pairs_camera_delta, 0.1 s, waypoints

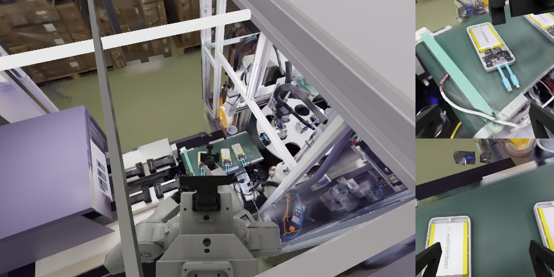R 15 117 1516, 1 -28 96, 100 1 0, 89. L -105 268 1414, 28 -41 87, 94 28 -17, 89. Camera 1599, 0 -54 -84

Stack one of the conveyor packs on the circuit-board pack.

R: position x=+66 y=-20 z=+3 rotation rx=+1.1 ry=+2.4 rz=+2.8 grip=+1 | L: position x=+32 y=-51 z=+39 rotation rx=+0.3 ry=-5.6 rz=-8.8 grip=+1
